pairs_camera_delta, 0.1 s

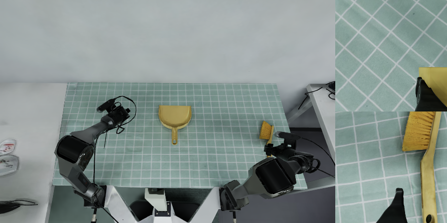R 496 174 957, 4 -1 100, 99 16 -4, 64. L -265 39 1054, -31 12 94, 76 -56 33, 27. Camera 1031, -1 -46 -89

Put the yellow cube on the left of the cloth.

R: position x=+0 y=+0 z=+0 rotation rx=+0.0 ry=+0.0 rz=+0.1 grip=+1 | L: position x=-80 y=+2 z=-8 rotation rx=+1.4 ry=-4.5 rz=-8.9 grip=-10
